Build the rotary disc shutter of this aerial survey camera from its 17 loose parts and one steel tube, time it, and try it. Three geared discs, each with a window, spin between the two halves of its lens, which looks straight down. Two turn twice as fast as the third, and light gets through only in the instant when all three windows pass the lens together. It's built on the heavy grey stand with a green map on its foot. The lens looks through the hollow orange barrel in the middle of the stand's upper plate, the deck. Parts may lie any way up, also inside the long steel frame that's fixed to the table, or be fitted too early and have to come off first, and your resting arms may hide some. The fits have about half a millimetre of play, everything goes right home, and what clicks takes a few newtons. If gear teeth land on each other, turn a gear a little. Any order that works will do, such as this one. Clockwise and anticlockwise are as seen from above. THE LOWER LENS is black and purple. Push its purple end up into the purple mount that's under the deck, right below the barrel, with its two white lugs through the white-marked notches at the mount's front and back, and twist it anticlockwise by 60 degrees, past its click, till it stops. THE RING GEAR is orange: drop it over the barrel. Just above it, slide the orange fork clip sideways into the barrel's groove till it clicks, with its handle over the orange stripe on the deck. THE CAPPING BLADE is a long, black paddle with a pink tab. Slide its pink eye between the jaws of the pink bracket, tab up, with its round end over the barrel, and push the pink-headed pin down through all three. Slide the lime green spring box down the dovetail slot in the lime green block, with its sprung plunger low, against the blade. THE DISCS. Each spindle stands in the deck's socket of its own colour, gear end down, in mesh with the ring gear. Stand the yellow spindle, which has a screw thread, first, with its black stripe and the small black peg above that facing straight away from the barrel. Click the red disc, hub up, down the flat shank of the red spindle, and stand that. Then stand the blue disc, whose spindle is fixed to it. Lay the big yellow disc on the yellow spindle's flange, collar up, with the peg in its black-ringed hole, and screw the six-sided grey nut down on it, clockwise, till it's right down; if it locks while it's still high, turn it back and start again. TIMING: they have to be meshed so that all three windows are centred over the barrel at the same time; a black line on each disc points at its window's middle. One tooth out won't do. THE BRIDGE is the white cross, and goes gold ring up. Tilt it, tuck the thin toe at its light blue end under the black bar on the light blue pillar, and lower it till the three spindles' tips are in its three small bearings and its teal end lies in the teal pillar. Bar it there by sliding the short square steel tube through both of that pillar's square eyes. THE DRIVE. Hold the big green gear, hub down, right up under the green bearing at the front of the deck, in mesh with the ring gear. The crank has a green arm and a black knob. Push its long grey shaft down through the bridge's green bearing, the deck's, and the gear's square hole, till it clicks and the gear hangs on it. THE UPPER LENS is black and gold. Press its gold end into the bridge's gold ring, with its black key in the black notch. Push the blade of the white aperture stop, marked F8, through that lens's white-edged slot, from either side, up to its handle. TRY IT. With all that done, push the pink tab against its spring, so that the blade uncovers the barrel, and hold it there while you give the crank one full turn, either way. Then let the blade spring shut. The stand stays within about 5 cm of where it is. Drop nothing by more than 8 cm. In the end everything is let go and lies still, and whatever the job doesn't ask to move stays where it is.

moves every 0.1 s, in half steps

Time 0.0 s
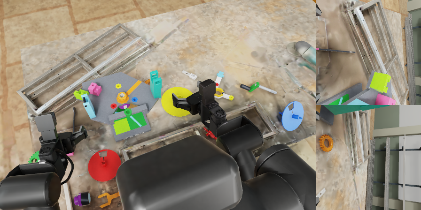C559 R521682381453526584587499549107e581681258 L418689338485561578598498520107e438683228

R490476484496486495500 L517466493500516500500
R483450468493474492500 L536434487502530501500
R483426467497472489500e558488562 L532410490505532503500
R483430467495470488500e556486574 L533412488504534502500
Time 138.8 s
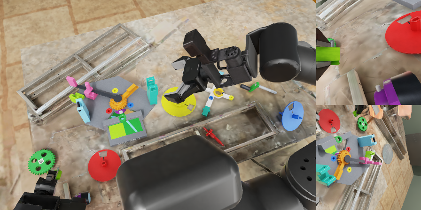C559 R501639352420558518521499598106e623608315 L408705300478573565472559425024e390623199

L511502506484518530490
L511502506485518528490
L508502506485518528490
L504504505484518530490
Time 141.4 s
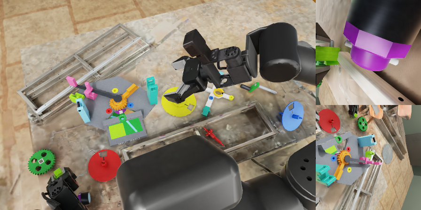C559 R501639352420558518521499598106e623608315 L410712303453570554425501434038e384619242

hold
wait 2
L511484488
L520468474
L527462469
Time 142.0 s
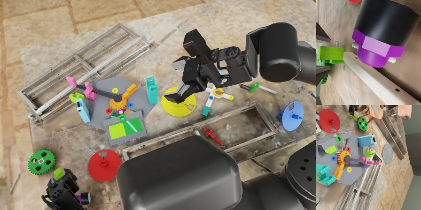C559 R501639352420558518521499598106e623608315 L413707300453569554425501434038e383617240

L527462469
L514476487488500489500
L498490504477500479500
L489480521478500477506
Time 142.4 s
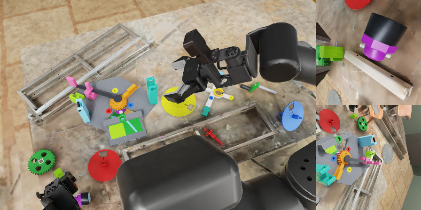C559 R501639352420558518521499598106e623608315 L414705297460581544425500433039e382611233

L488478523478500477506
L489478526480502478506
L483480525479500480500
L483480525479500480500
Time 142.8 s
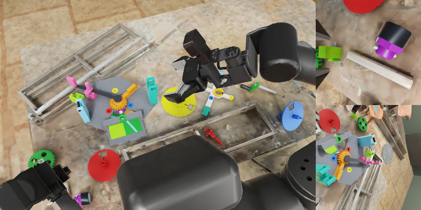C559 R501639352420558518521499598106e623608315 L413703299476593527425500433045e382603230

L483482527479500480500
L485488519488500489500
L487490516489500490500
L496496507483502485500
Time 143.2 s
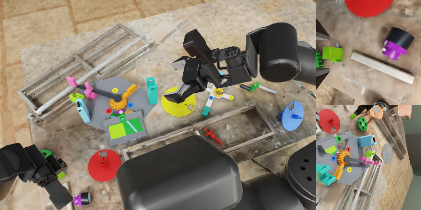C559 R501639352420558518521499598106e623608315 L411701302487598515425501433045e383597235

L488492514486502488500
L490494511484500487500
L490494511481500484500
L489494512482500486500
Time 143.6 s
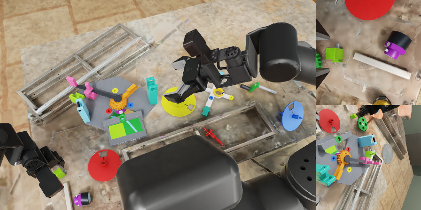C559 R501639352420558518521499598106e623608315 L410699304498600502425500434045e385593242

L492498507492500494500
hold
hold
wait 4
L503520499499502502500
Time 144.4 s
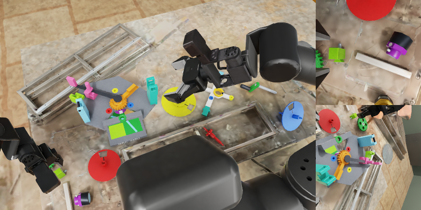C559 R501639352420558518521499598106e623608315 L409700305500600501425500434045e386593245

L504534500498504504500
L504526502
L501522503
L498522504
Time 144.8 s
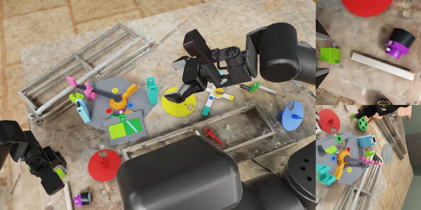C559 R501639352420558518521499598106e623608315 L410705304499600500424499435045e386594249

L497518501
L498514504
L498514504
L498514504
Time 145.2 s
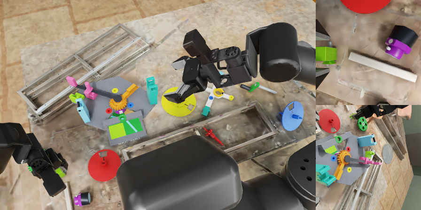C559 R501639352420558518521499598106e623608315 L410709304499600499424499435045e386596250

L498514504
L498508504
L498506504
L497506505
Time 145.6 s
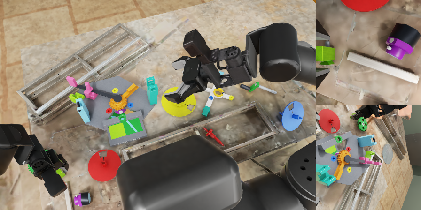C559 R501639352420558518521499598106e623608315 L410711304499600499424499435045e386597251

L498504504501500503460
L498502504502500501460
L499500502500500500467
L499500502500500500477
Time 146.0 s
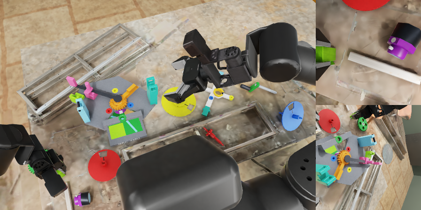C559 R501639352420558518521499598106e623608315 L409711305498600500424499435024e386596251

L499500502500500500477
L500500500500500500477
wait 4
L500474500
L500450500
L509430539500496500490
L517424572502492501490
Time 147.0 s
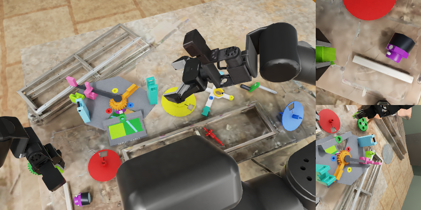C559 R501639352420558518521499598106e623608315 L411702308499600498426498433024e387593251

L517418592504490502490
L517420585502488501490
L517418585504488502490
L518416583504488502490
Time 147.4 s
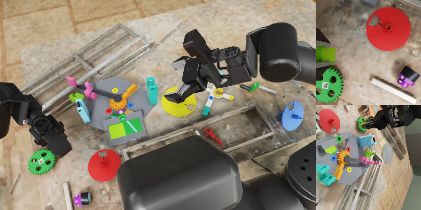C559 R501639352420558518521499598106e623608315 L414688323499600498431498427024e392587259

L518414583504486502490
L516416583504486500490
L518418583504482500490
L519420584502480501490e545472548
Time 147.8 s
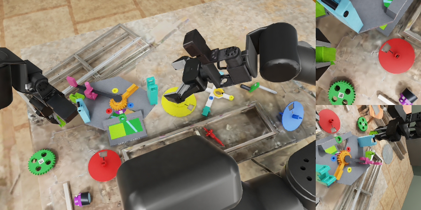C559 R501639352420558518521499598106e623608315 L419669341499600500442499419024e399582268

L520440578502482501490e544480550
L515458571504482502490
L514470559502482501490
L509480539502490501490
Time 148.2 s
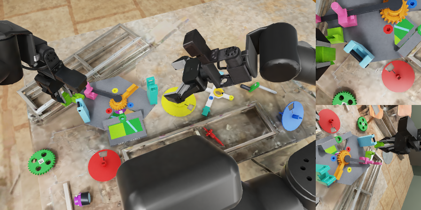C559 R501639352420558518521499598106e623608315 L422661355499600501452500412024e406580277

L508498533502490501490
L508508533500488500490
L511510531500492500490
L508508524500492500490
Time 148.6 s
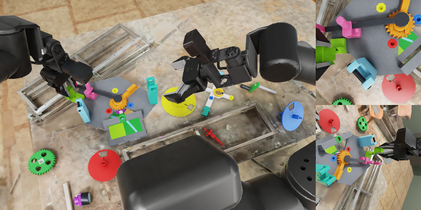C559 R501639352420558518521499598106e623608315 L424662361499600501458501409024e410582281

L506506519500492500490
L505504516
L506502514500496500490
L504504513
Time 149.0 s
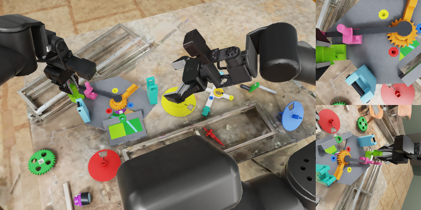C559 R501639352420558518521499598106e623608315 L425663364499600501462501408024e412584284

L504504513500496500490
L504502513500494500490
L503500508
hold
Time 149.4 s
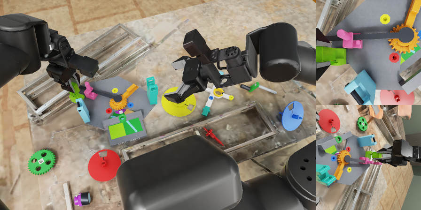C559 R501639352420558518521499598106e623608315 L425664366499600501464501407024e413585286

hold
hold
L501502503499500497490
L501506507499502493490
L502512505
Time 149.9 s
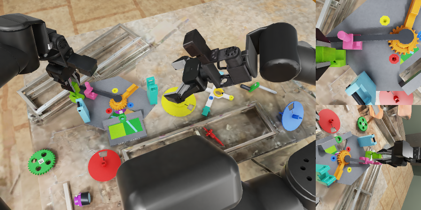C559 R501639352420558518521499598106e623608315 L425665367501600501464501407024e413586286

L500514500
L503514499
L501514498
L501510498
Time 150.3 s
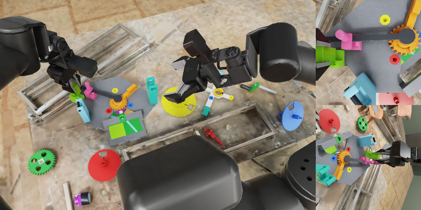C559 R501639352420558518521499598106e623608315 L425667367502600501464501407024e413588287

L501506498
L501504498
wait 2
L502508501
L502510501
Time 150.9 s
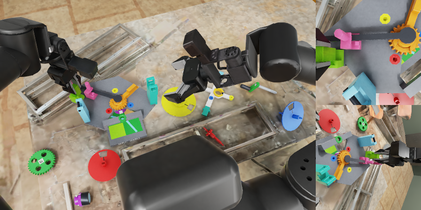C559 R501639352420558518521499598106e623608315 L425667367502600501464501407024e413588287

L500512500
L500512500
L500514500
L500512500
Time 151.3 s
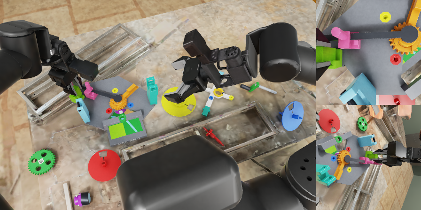C559 R501639352420558518521499598106e623608315 L425670367502600501464501407024e413589287

L500512500
L500512500
L500508500
L500506500
L500506500
L500506500
L500506500
L500506500
L500506500
L500506500
L500506500
L500506500
L500506500
L500506500
L500506500
L501510498
L501512498
L500512500
L500512500
L500512500
L501512498
L501512498
L500512500
L500512500
L500512500
L501512498
L501512498
L500512500
L500512500
L500512500
L499504502503500499490
L500496504504502497490
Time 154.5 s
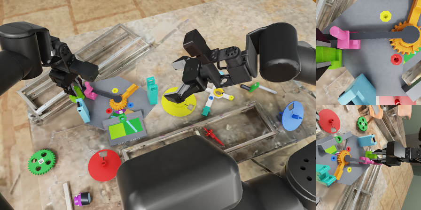C559 R501639352420558518521499598106e623608315 L425671367502600501463502407024e413589287

L501498507
L498502508
L502502505
L504504502
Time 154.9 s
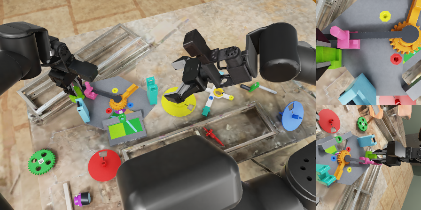C559 R501639352420558518521499598106e623608315 L425671367503600501463502407024e413590287

L502504501
L501504498
L497504501
L496506503
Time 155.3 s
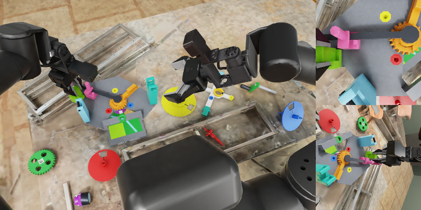C559 R501639352420558518521499598106e623608315 L425671367503600502463503407024e412589287

L500506504
L501508507
L500510504
L500514500
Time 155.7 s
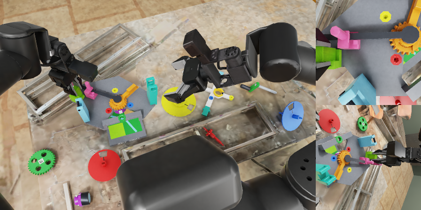C559 R501639352420558518521499598106e623608315 L425671367503600502463503407024e413590287

L500514500
L500512500
L500512500
L500512500
L502512501
L502512501
L500512500
L500512500
L500512500
L500512500
L500512500
L502512501
L502512501
R520524497497504496491 L500508500
R539546491495510493491 L500504500
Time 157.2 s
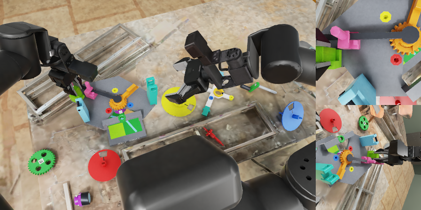C559 R504642352422559519523499597102e625608313 L425671367503600502463503407024e412590287

R548558486492512489493 L500502500
R547558484492510489488 L500502500500500500514
R548556486492510489490 L502502501500500500508
R548556486492510489493 L500502500500500500505
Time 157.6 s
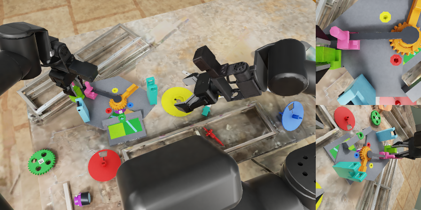C559 R513653349428566522531502595089e629607305 L425671367503600502463503407031e412590287

R547556488494510490489 L498486499
R548558486494512490491 L498472499
R549558485492512489493 L498462499
R547556484492510489489 L498460499
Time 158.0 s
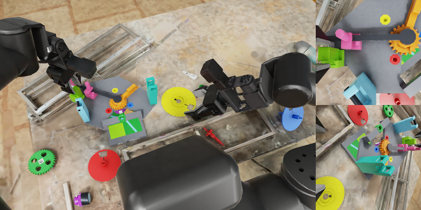C559 R523664347435572525539504592078e633606298 L425666367503600502463503407031e412588286

R548556486493510492490 L500460500
R548556486493510492493 L500460500
R547558484492512489489 L503468490504492493508
R547556484492512489490 L505474482505484487508
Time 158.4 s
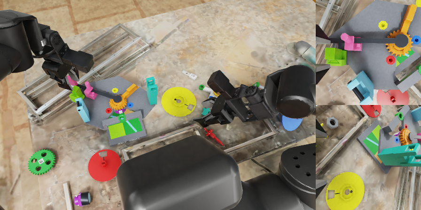C559 R533675345442577527546504588065e634604293 L426659366506600504467505406035e411584283

R547556484491510491494 L507478479505482487506
R549556485491510491489 L509478478505480487510
R548558486492512489490e501484489 L508478475503480486509
R549556487494512490493e501484494 L508478475503482486506
